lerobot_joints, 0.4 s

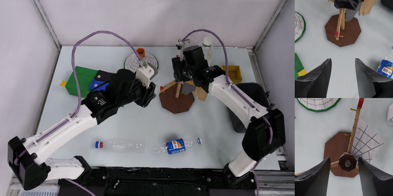R joints 29 94 81 -27 7 7, 404 -99 215, 73 26 -64, 33 -94 0, 49. L joints -45 71 66 -21 0 0, 271 31 280, 63 -64 -43, -72 -70 0, 36. Camera -180 27 983, 51 2 -86, 2 -100 -1
{"right_j1.pos": 29.1, "right_j2.pos": 94.4, "right_j3.pos": 81.3, "right_j4.pos": -27.4, "right_j5.pos": 7.0, "right_j6.pos": 6.6, "right_grip.pos": 54, "left_j1.pos": -44.9, "left_j2.pos": 71.3, "left_j3.pos": 65.8, "left_j4.pos": -20.8, "left_j5.pos": 0.5, "left_j6.pos": 0.2, "left_grip.pos": 40}

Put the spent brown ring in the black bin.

{"right_j1.pos": 28.7, "right_j2.pos": 94.2, "right_j3.pos": 80.4, "right_j4.pos": -26.8, "right_j5.pos": 7.0, "right_j6.pos": 6.5, "right_grip.pos": 55, "left_j1.pos": -44.9, "left_j2.pos": 71.3, "left_j3.pos": 65.8, "left_j4.pos": -20.8, "left_j5.pos": 0.5, "left_j6.pos": 0.2, "left_grip.pos": 38}
